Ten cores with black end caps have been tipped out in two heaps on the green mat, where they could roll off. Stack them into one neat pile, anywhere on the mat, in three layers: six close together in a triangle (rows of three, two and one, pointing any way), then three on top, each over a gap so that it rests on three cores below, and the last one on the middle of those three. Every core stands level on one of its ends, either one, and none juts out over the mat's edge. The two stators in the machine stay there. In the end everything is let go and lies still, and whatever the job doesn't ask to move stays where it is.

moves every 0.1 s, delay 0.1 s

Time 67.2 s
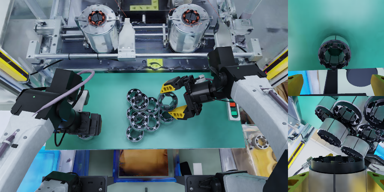C570 R517648305418558498533544416060 L452657290499600504600501492081

R493520488467512504490 L499510499495508499500
R493520489467511504490 L500510499496506499500
R494520489467511504490 L501511499497504500500
R494521489470510503490 L501510499
R494521489475508502490 L501509499
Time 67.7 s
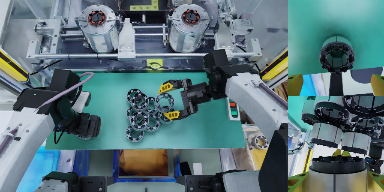C570 R515650304415552492519517403060 L451660290500600502599500485081

R495520488479506502490 L501507499
R495521488483503501490 L501506499
R495522488487502500490 L501506499
R495522488490501500490 L501506499
R497521488490501500490 L501506499
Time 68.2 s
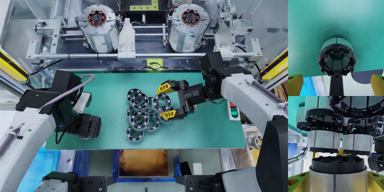C570 R513653304414550491514508401060 L451661290500600502599500485081

R499518488490500500490 L501504499
R499517488490500500490 L501504499
R499515488491500500490 L501503499
R499514488492500500490 L501503499
R500514488492500500490 L501502499
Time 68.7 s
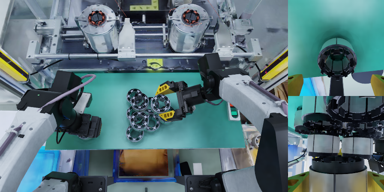C570 R513654304414550491514506401060 L451662290500600501599500485081

R500514488492500500490
R500512491494500500490
R500507494496500500490
R500502498
R500501499
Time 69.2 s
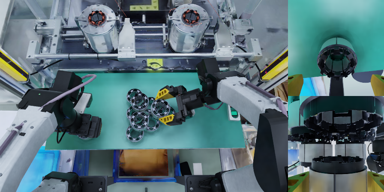C570 R513657301414549487514499401060 L451663290500600500599500485081

R500501500
hold
hold
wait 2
R498505501 L500507500
R496511501500501499490 L501515500
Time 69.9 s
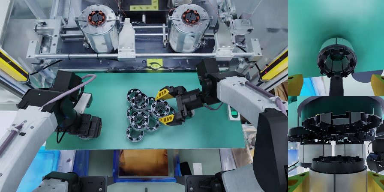C570 R513658301414549487514499401060 L451663290500600500599500485081

R495515500 L501521499
R496516498497501498490 L501522498
R497513499497501497490 L501519498
R498510499498501497490 L501516498
R500506500499501497490 L501510498
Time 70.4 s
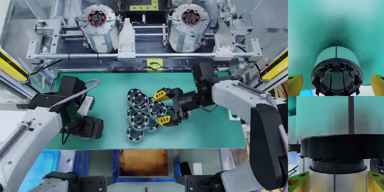C570 R510663302414549488514500401060 L451672290500600500599500485081

R501505500499501497490 L501506499
R502504500 L501500503502499500500
R501503500499500498490 L501496506504499499500
R501503500500500499517 L501496505503499499460
R501503500500500499517 L501496505503499500460
